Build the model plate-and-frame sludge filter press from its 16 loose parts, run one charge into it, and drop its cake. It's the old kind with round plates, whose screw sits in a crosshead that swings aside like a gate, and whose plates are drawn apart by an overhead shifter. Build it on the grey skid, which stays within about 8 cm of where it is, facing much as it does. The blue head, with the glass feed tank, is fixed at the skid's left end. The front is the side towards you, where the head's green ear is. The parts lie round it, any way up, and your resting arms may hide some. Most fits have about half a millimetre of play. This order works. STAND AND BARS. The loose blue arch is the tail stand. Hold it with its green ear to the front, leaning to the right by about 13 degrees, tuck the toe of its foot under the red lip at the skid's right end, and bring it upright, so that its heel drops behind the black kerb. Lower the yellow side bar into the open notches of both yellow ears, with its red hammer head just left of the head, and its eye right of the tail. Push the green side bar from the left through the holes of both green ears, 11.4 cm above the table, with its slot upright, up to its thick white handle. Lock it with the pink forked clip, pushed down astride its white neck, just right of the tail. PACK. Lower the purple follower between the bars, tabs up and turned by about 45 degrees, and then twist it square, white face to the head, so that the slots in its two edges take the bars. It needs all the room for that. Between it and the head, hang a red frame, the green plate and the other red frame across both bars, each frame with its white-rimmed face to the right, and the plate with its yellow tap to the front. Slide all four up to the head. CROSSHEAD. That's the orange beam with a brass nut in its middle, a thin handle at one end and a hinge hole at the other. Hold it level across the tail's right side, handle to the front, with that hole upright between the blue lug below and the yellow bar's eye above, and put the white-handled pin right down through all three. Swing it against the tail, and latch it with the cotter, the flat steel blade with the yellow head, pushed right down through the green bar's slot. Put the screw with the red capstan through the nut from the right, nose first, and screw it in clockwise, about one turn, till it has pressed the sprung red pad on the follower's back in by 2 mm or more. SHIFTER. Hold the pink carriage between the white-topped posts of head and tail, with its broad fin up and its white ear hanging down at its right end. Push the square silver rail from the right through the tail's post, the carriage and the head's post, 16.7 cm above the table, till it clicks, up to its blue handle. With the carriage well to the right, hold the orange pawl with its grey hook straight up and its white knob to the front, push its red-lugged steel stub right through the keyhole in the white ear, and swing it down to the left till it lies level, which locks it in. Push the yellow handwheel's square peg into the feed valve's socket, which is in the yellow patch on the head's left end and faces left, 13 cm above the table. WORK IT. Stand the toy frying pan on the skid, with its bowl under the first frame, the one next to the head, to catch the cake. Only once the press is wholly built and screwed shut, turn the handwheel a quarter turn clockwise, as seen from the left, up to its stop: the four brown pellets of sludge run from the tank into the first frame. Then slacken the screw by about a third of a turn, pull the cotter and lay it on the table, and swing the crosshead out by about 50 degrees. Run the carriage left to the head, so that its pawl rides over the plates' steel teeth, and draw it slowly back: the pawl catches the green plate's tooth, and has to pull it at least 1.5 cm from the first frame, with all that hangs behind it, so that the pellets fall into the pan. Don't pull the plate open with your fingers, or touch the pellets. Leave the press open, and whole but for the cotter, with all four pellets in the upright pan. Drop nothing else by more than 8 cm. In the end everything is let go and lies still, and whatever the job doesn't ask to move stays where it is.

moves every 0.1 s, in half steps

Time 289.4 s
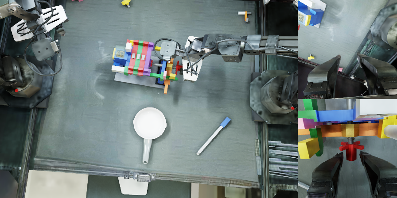C577 R531738332478597502517502599032 L431695342511599504408511463031

hold
R498498500500500502467
R498498500500500502467
R498498500500500500481
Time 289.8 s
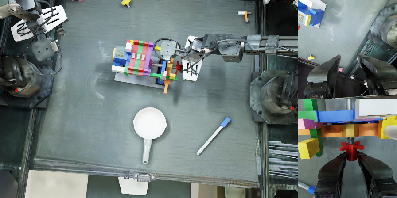C577 R531737332477597502517502599020 L431695342511599504408511463031

R498498500500500500481
R498500500500500500481
R498500500
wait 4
R498500500492500501490
R498498500485502505490
R498498498473502507490
R499500496463502506490
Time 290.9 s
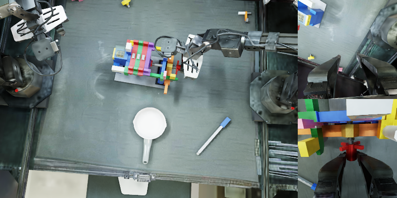C577 R531737332475597492516512598020 L431695342511599504408511463031

R495500497459502507490
R497498496457502507490
R497498494455502509490
R497496494455504509490
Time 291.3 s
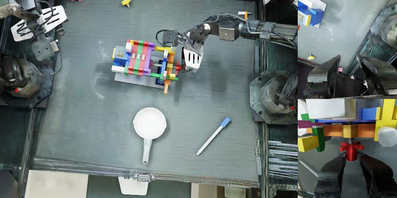C577 R531737331472591469515537592020 L431695342511599504408511463031

R495496497455504509490
R496496499455502509490
R495494497455502509490
R498494498455502508490
